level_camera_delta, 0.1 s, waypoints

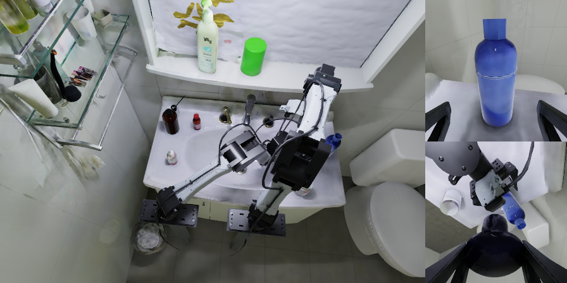R 366 720 459, 32 95 4, 46 -20 86, 56. L 455 928 486, 99 6 12, 12 0 -99, 92. Camera 1031, 1 88 48, 100 -2 0

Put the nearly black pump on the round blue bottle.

R499500500500501500463 L504507501500500499501
